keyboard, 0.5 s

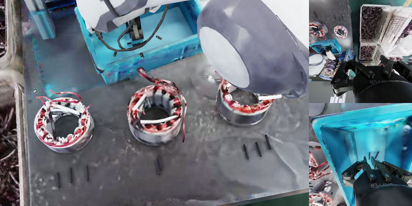R -77 816 592, 1 100 -1, -24 1 97, 24. L -426 462 250, -12 88 45, -97 -1 -24, 88. Camera 856, -3 89 45, 100 3 0

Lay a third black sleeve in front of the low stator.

R> a1 f12
